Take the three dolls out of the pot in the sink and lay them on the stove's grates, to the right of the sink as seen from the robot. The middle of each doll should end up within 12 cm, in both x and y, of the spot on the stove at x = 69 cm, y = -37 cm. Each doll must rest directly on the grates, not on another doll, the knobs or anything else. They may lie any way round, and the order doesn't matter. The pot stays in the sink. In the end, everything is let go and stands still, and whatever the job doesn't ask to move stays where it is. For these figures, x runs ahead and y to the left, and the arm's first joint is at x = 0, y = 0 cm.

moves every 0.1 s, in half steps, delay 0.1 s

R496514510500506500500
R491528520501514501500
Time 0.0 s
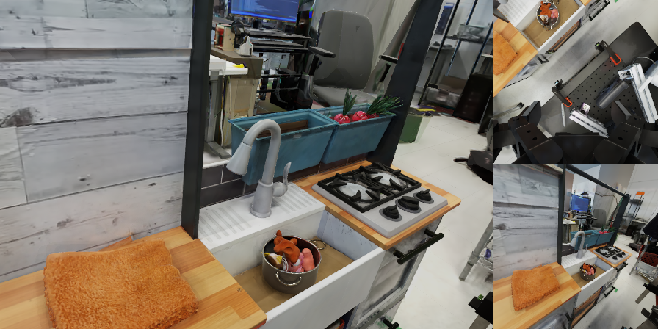C527 R570479311498600503600502492085

R479560539501528501500
R471590556500542503500
R460622574501556504500
R454644588501566504500
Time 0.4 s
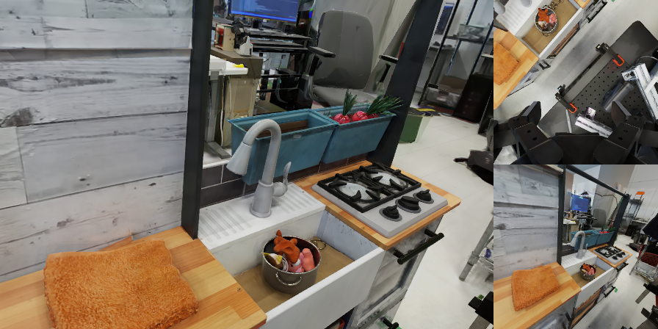C527 R568484316498600504598503482085

R450658595501572504500
R447666601501576504500
R447670601501578504500
R446672602501578504500
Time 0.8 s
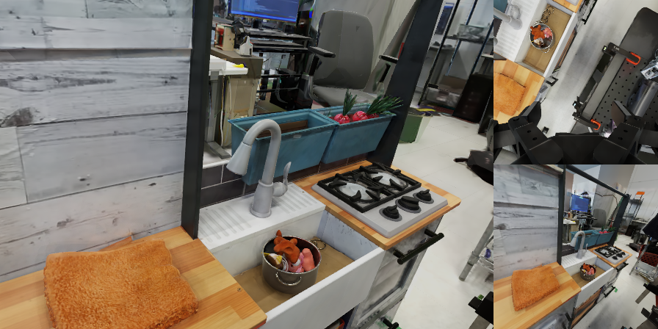C527 R562502328497600506589505455085

R447672601503578506500
R447672601503578506500
R447674601503578506500
R447674601501578504500
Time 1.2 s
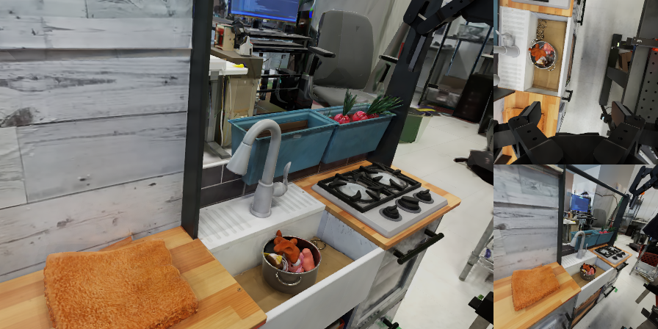C527 R556521341497600509570508429085

R447674601501580504500
R446672602501580504500
R446672605501580504500
R446672605503580506500
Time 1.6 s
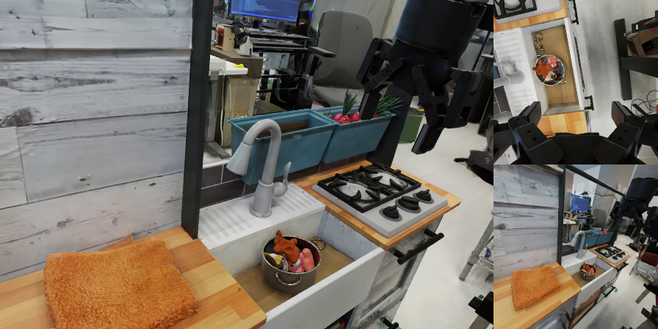C527 R550541354498599510542510410085

R446674602503578506500
R447676598504578504500
R450680590504578504500
R455682583504580504500
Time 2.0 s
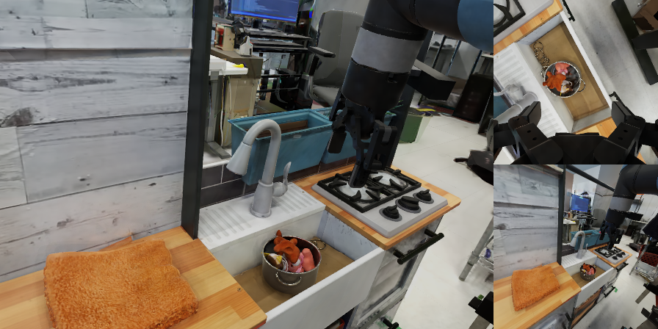C527 R543562367500599512511512401085

R459678570501576504500
R465670559501572504500
R471652545501562504500
R477634534503552503500
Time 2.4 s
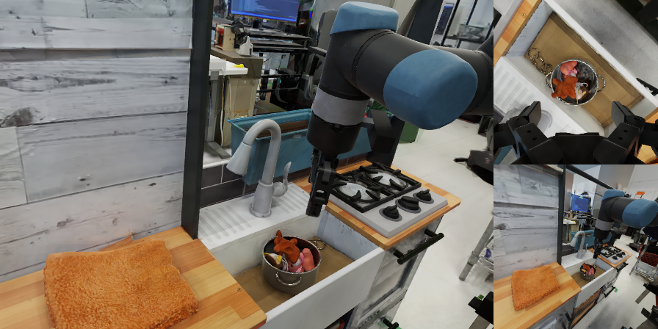C527 R538582376502599513479513403085

R483604522501540501500
R488582514501530501500
R493554507500520500500
R496534501500512500500
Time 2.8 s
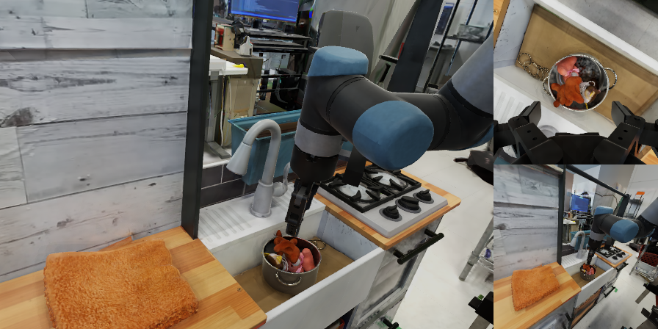C527 R536595380503599514461514409085

R497520497
R499512496
R499508496
R499506496
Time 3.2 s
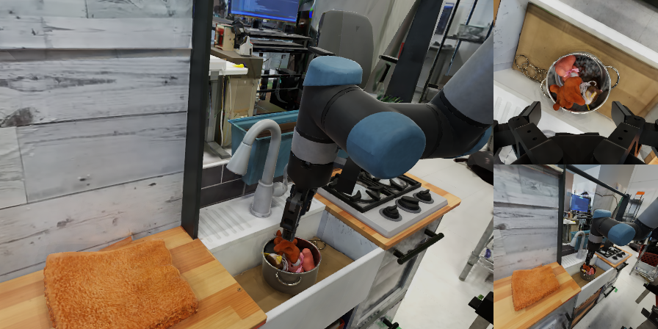C527 R535598380503599514457514411085

R500506497
R500504497
hold
hold
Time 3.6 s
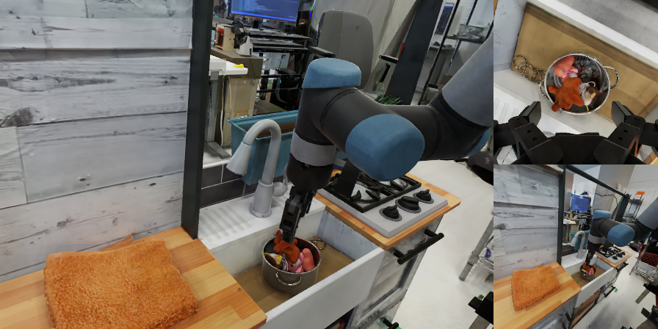C527 R535599380504599513457514411085

hold
hold
R504508499507500502460
R510518499516500502460
R516528496523502500460
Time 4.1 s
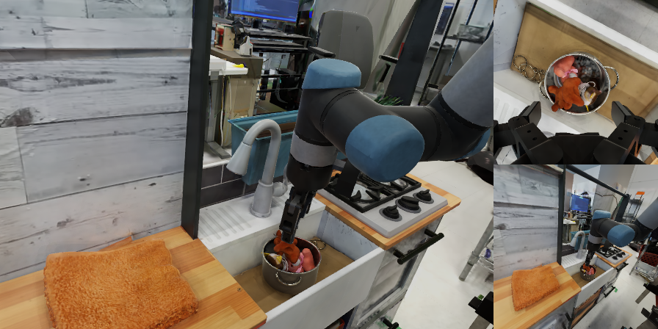C527 R535599380504599514457514411085

R520534495528502501490
R520538495530504502464
R520540495532504502478
R517548500524504502491
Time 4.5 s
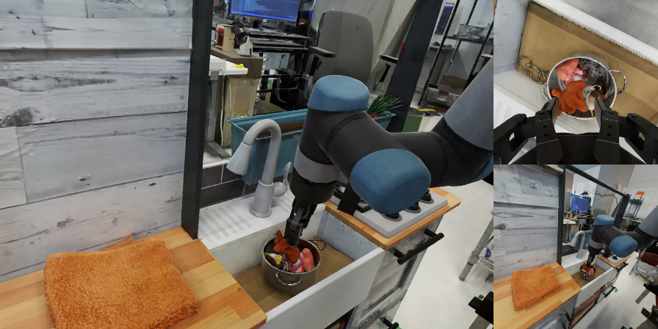C527 R537603380503597525456524413045

R514554506517502500491
R510560510508502500500
R508564514
R505560517
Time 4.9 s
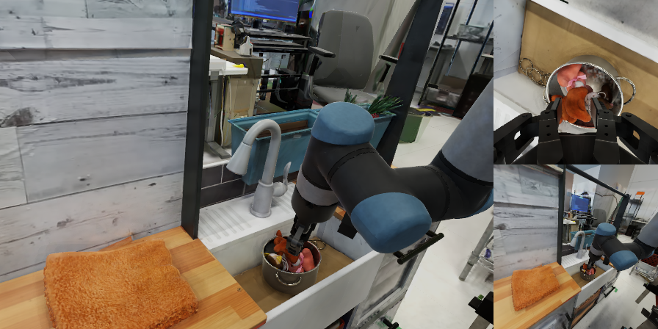C527 R539609380503594533455531416036

R505554517
R505546517
R504538516
R504526513501500501464
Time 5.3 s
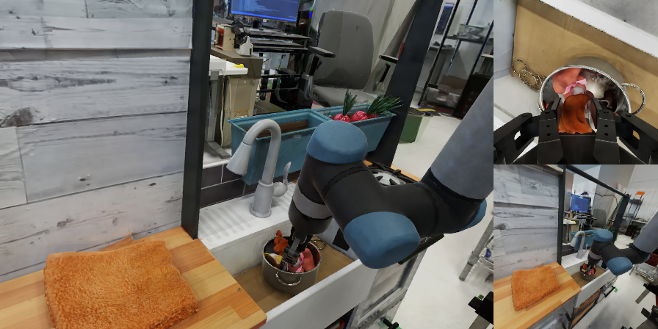C527 R539615382503594533455531416036

R503516509501500501464
R503508506501500501464
R503504503
R503502503500500500475
